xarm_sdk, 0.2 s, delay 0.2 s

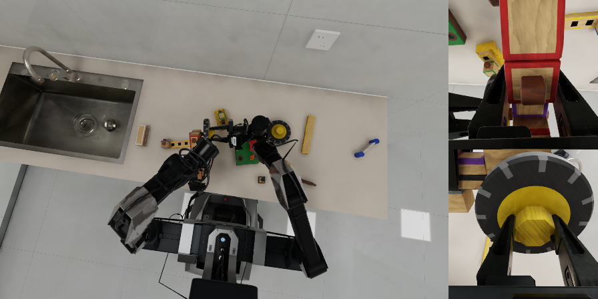R 433 93 208, -16 99 0, 85 14 51, 34. L 338 141 194, 33 5 -94, -16 99 0, 31. Camera 239 20 950, 18 3 -98, 13 -99 -1
right.set_servo_cartesian([433.4, 93.2, 208.5, 90.3, -59.4, -171.3])
right.set_gripper_position(277)
left.set_servo_cartesian([338.3, 141.2, 194.4, -179.8, 19.6, -170.7])
left.set_gripper_position(257)

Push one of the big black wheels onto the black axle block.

right.set_servo_cartesian([432.2, 95.1, 208.5, 90.2, -59.4, -171.4])
right.set_gripper_position(0)
left.set_servo_cartesian([338.6, 141.6, 194.4, -179.8, 19.6, -170.6])
left.set_gripper_position(0)
